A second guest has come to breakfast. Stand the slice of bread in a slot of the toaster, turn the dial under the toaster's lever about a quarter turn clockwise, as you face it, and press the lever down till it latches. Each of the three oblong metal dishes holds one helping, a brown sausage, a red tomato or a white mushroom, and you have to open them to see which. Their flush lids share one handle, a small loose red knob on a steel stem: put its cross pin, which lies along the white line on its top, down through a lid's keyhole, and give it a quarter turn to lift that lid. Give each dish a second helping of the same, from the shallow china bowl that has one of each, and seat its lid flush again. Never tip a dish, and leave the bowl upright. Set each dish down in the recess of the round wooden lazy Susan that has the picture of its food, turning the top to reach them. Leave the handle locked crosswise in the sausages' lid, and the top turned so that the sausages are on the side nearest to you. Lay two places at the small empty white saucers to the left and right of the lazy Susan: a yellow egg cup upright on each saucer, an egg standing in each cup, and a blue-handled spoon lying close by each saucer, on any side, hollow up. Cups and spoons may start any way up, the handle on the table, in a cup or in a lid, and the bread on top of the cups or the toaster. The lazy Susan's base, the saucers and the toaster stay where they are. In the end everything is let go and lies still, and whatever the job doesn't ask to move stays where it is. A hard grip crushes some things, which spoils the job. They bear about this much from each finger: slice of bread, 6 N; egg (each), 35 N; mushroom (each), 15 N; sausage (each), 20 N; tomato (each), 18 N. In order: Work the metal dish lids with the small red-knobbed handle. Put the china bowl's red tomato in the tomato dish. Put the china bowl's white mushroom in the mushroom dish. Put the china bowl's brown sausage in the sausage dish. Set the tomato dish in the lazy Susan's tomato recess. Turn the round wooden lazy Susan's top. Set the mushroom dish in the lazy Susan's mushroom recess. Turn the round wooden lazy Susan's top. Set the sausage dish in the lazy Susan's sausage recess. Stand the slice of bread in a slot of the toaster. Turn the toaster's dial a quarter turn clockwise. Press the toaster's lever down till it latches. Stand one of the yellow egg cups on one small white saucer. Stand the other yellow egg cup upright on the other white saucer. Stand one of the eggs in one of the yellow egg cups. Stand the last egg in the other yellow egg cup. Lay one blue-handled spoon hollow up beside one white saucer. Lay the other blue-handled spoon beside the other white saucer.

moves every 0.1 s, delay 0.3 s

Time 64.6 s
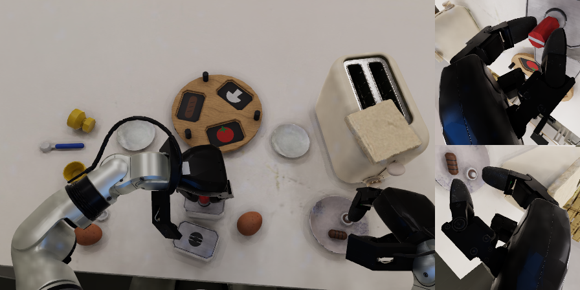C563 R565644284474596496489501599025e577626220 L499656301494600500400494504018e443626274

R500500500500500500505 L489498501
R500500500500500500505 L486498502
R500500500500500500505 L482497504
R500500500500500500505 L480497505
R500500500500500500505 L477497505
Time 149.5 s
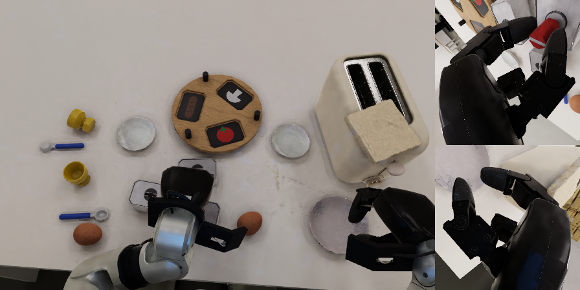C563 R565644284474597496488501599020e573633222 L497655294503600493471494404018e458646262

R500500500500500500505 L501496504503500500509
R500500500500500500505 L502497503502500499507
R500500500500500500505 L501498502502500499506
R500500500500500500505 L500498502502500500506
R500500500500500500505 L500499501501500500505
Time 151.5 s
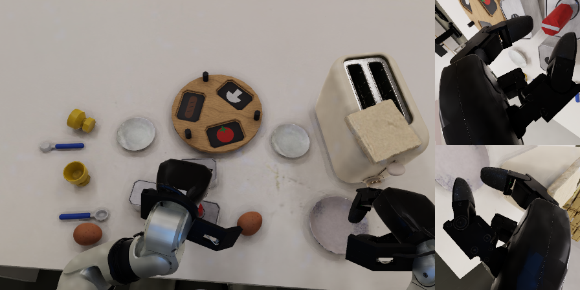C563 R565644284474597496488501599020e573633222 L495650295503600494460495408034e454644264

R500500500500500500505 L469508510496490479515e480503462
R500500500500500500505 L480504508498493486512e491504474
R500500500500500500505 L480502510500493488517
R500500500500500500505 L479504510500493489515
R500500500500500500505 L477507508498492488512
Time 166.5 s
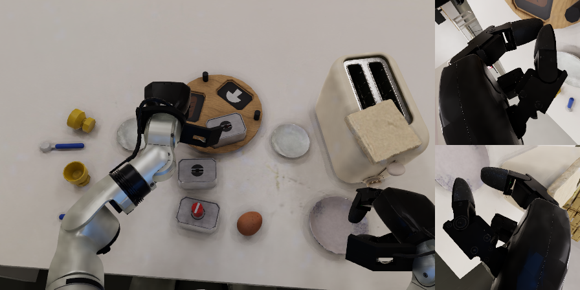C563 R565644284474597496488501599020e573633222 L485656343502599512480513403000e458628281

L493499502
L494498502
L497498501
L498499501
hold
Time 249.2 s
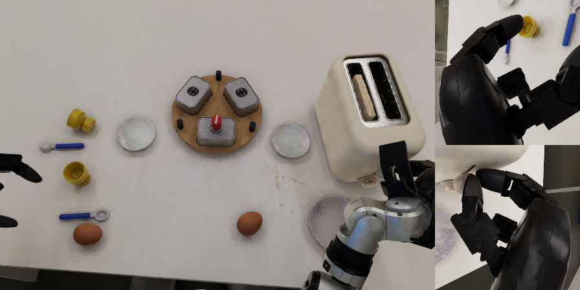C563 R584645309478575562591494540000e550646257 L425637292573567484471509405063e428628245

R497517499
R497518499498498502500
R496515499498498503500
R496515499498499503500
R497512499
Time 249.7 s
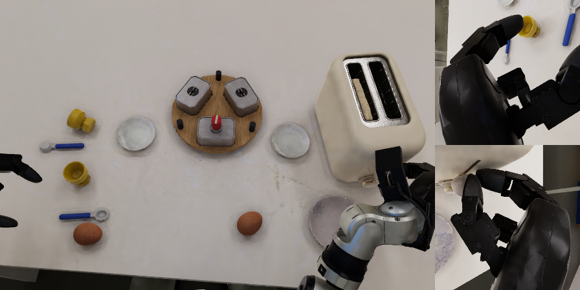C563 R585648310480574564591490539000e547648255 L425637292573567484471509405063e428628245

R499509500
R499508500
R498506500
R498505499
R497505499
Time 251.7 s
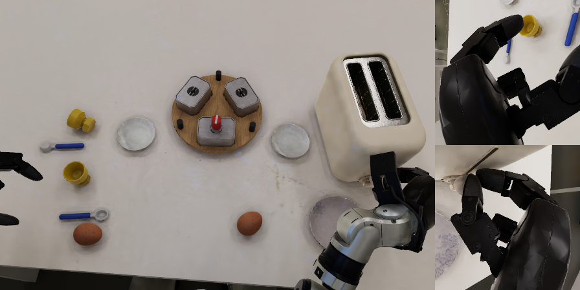C563 R584652309477575562591494540000e546648254 L425639296572568487475509404063e429628247

R501479494501498499500 L503523527496490503500
R499483491500496499500 L503524527496489503495
R497484490499493498500 L503525530496489504495
R498486490499493497500 L503523527496490504500
R494492489498489496500 L501515515497494503500
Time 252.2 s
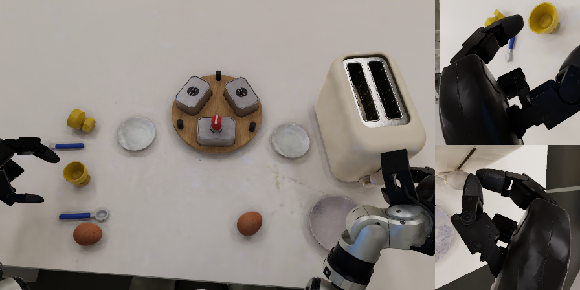C563 R585645307476575562591495542000e551647254 L427648307570571495490503401063e431631252

R491496487496484495500 L501508505498498501500
R488498486496480493500 L502503503
R486498487496478493500 L502501502
R486499487496477493500 L503500502
R487499487496477493500 L503500502
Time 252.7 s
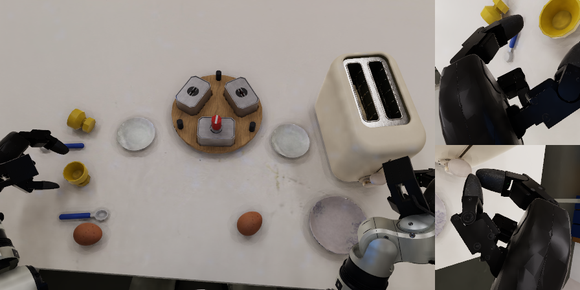C563 R583642302471580553582492557000e556647248 L427654313568573499499499400060e433632255

R487500486496477493500 L502500502
R487499486496478493500 L501500501
R487499486496478493500 L501500501
R487499486496478493500
R487500485496478493500
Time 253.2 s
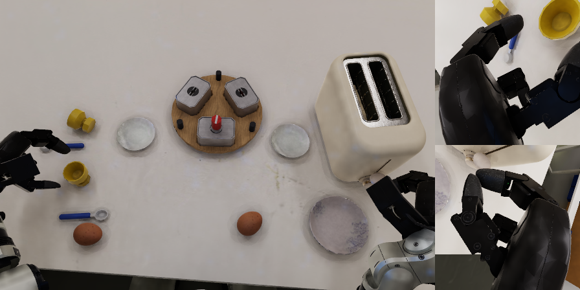C563 R578643297465586537560490579000e559647240 L428654314568573498498500400060e433632256

R488500485496478493500
R488500485496478493500
R488500485495478493500
R492499489497485496500
R493499490497487496500
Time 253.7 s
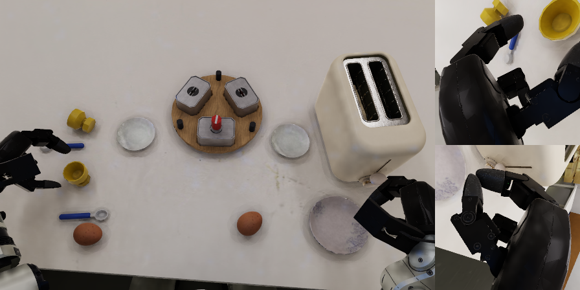C563 R572643291465592517527492596000e563645233 L428654314568573498498500400060e433632256

R494499489497488496500
R494500489497487496500
R496499492499491497500
R497499493499492498500
R497500492498492497500
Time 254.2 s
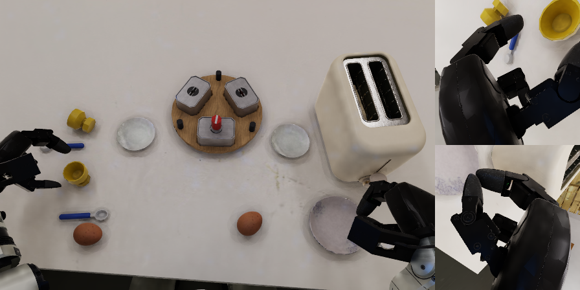C563 R568643288469595506507496600000e565643230 L428654314568573498498500400060e433632256

R497500491497491497500
R497501490497491497500
R498500492498493498500
R500500495499497499500
R501500497
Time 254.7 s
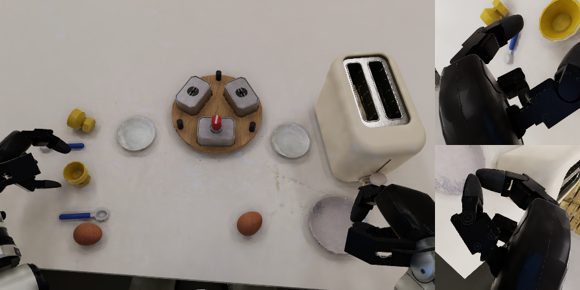C563 R566643286473596499493499600000e567642229 L428654314568573498498500400060e433632256

R502500497
R502500497
R502500497
R501499498
hold
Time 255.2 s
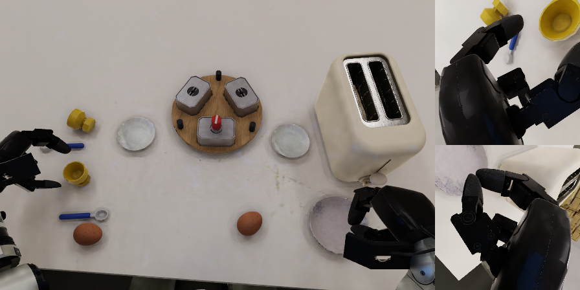C563 R565644285474597497488500599000e567641228 L428654314568573498498500400060e433632256

hold
hold
hold
L504506500
L509512500
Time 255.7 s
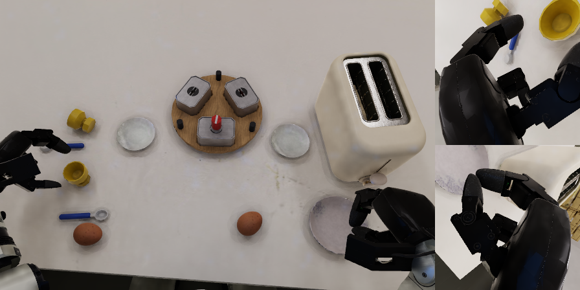C563 R565644285474596497489500599000e567641228 L428654314568573498498500400060e434632255

L511514500
L510512500
L508510500
L508509500
L505505500500500501460
L502502500500500501460
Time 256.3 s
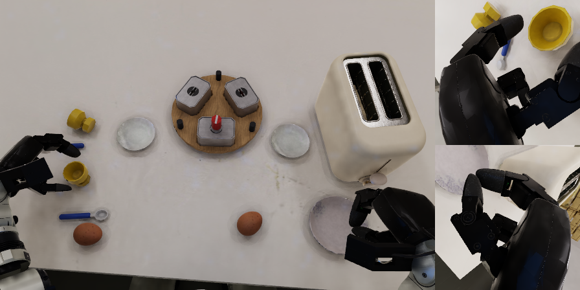C563 R565644285474596497489500599000e567641228 L432659314569573499498500400060e435635254

L501500499500500501460
L501501499500500501462
L501500499500501500462
L500500500500501500462
L500499500
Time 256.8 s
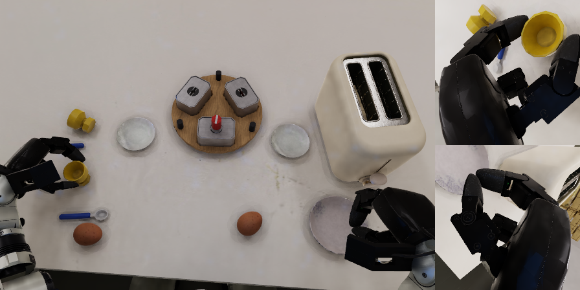C563 R565644285474596497489500599000e567641228 L433661314568573499499500400042e436636254

L500497501
L500492501
L500487502
L500477500
L498470498
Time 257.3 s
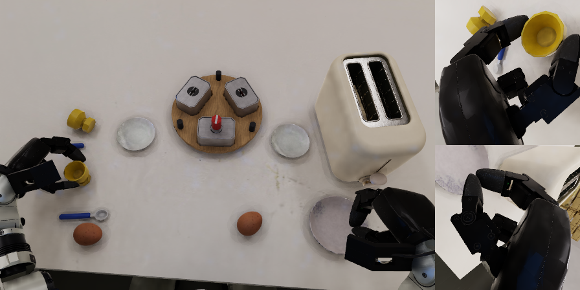C563 R565644285474596497489500599000e567641228 L433661314568573498498499400042e436636254

L498477499
L498487500
L498495500
L498495500
L498495500
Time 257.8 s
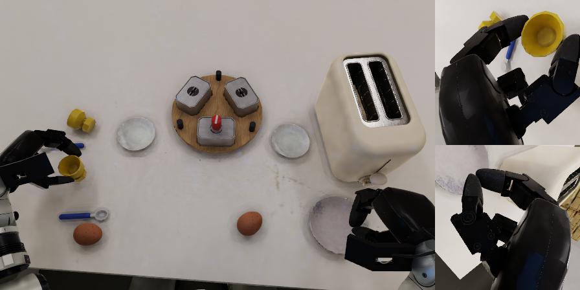C563 R565644285474596497489500599000e567641228 L434654314568573497497499400042e435635253

L498496500
L499497500
hold
hold
hold
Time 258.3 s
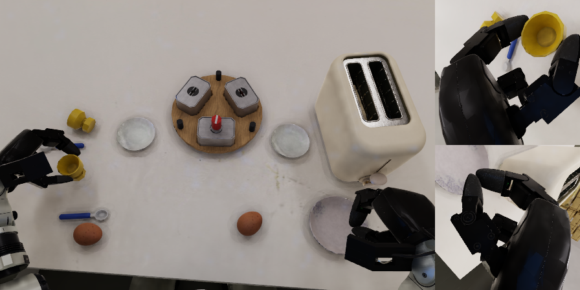C563 R565644285474596497489500599000e567641228 L433653314568573498498499400042e434635253

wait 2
L510500511500494500490
L520501522499488501490
L522502524499487502490
L523502526498487502490
L525502528498486502490
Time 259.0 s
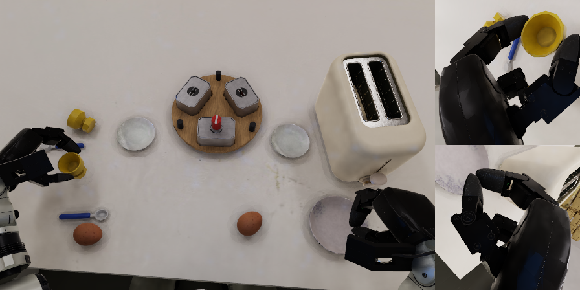C563 R565644285474596497489500599000e567641228 L436652317569573503504500400042e436636254

L523502526498487502490
L523503525498487502490
L522503525498487502490
L523503524499487502490
L514503515499492503490
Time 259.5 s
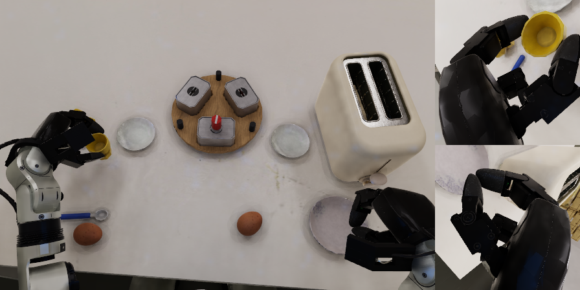C563 R565644285474596497489500599000e567641228 L447652328567573514523497403042e443639260

L512503513499494503490
L512501513499495503490
L514502514499494503490
L511503511499495503490
L510502509499496503490
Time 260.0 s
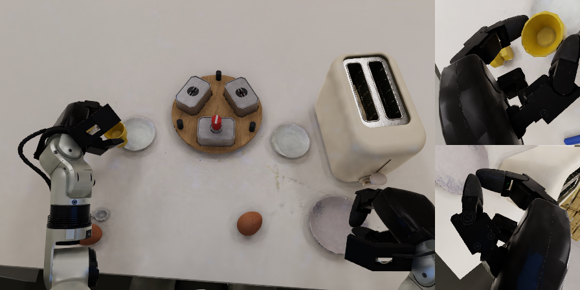C563 R565644285474596497489500599000e567641228 L454653335564573522536496407042e449640266

L509501508499497503490
L510501508500498503490
L510501508500498502490
L511500508500498502490
L509500507
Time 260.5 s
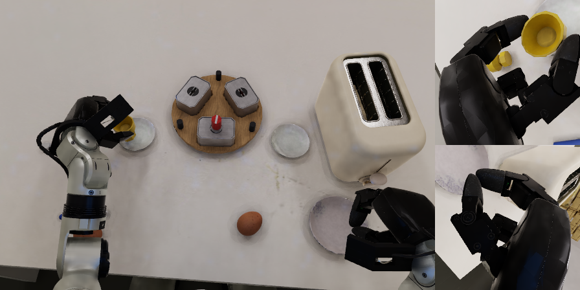C563 R565644285474596497489500599000e567641228 L456653338562574526543495410042e453639269

L507500504500500503490
L505500503500501503490
L506499503500501503490
L506499503501502503490
L506499502501502503490
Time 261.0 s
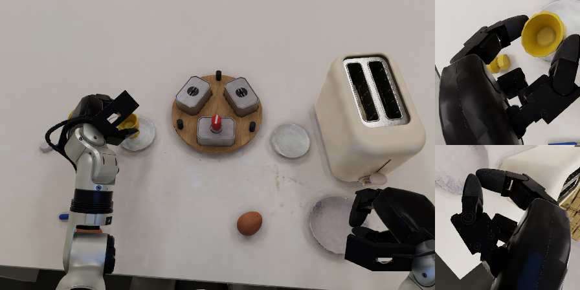C563 R565644285474596497489500599000e567641228 L458654340561574527546494412042e455639271

L505499502
L503499501
L502499501
hold
hold
